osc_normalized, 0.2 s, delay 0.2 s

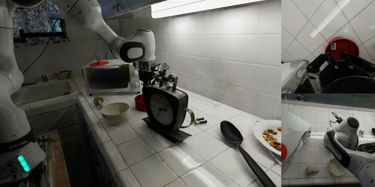R 586 -21 37, 6 8 -99, -68 -73 -10, 36. Camera 170 -694 381, 45 81 -37, 86 -51 -8

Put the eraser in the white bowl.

[0.000, -0.002, -0.047, 0.000, 0.000, 0.000, 0.18]
